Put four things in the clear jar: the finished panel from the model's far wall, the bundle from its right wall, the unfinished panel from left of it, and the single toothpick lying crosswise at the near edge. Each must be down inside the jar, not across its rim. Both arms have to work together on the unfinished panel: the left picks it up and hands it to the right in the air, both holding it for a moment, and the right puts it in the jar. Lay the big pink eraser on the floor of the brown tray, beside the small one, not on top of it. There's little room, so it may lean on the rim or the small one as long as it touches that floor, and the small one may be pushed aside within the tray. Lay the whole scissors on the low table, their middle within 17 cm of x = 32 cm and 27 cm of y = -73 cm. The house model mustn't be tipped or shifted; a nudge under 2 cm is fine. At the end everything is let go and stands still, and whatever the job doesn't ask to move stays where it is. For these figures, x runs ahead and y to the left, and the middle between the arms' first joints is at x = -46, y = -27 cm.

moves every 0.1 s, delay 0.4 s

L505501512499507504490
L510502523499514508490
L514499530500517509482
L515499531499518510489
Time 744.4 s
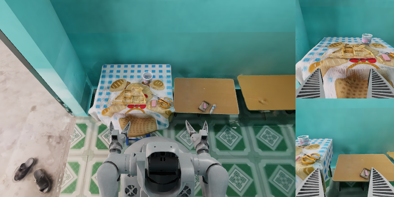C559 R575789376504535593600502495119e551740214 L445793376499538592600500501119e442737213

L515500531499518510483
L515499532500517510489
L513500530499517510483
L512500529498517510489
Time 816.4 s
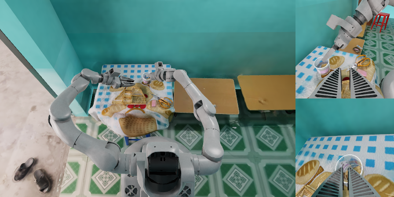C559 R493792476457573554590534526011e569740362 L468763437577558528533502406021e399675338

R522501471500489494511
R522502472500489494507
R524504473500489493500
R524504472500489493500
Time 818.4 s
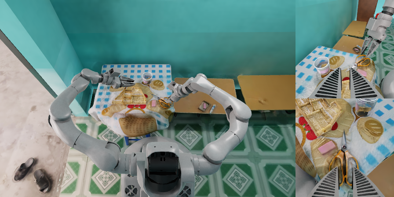C559 R529802425465591523562504578034e611725350 L468763437577558528533502406021e399675338

R502499496e505487498
R499494499502498500500
R500496499
R500499498
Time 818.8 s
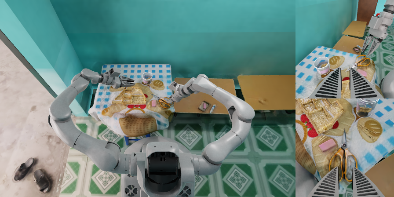C559 R532800424465591524559502580034e613722349 L468763437577558528533502406021e399675338

Re502493499
R498499500e501493500
R496494502
R497497501
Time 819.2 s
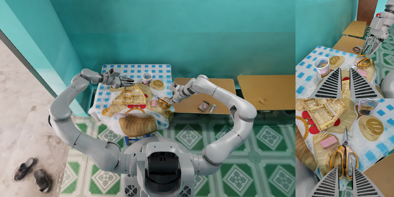C559 R533801422466591524558500582034e615718348 L468763437577558528533502406021e399675338

R497498500
R497498500
R498499501
hold
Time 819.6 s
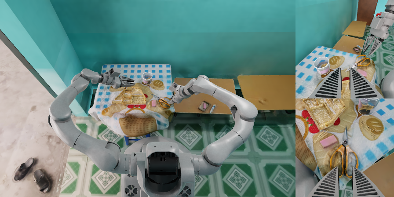C559 R533801422466591524557500582034e616717347 L468763437577558528533502406021e399675338

hold
hold
hold
R490509506
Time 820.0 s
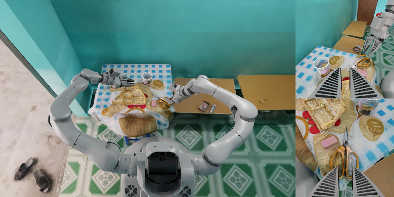C559 R533801422466591524557500582034e615717348 L468763437577558528533502406021e399675338

R480518512
R483517508
R489520504
R492526505
R496524502
R500518499e497502501
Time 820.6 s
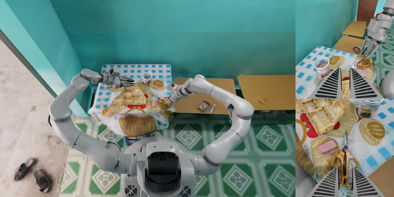C559 R528803425465591524557500582034e612719350 L468763437577558528533502406021e399675338

R502512498e500498501
R501504501
R501501501500500499467
R502502500500500499467
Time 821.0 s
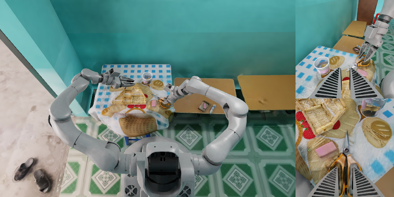C559 R525811427465591524557500582034e609722352 L468763437577558528533502406021e399675338

R502502499500500499480
R503503499499501499480
R503503498499500499480
R503495499
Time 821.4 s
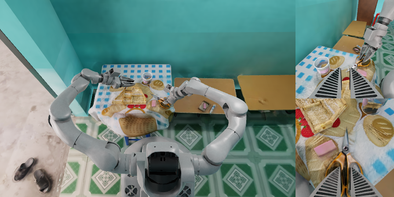C559 R524812427465591524557500582021e609721353 L468763437577558528533502406021e399675338

R502489499
R500474499
R498462500
R498472502
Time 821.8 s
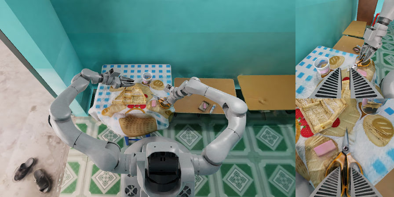C559 R525812427466591524557500582021e609721353 L468763437577558528533502406021e399675338

R498488501
R498497499
R498497500
R498497500
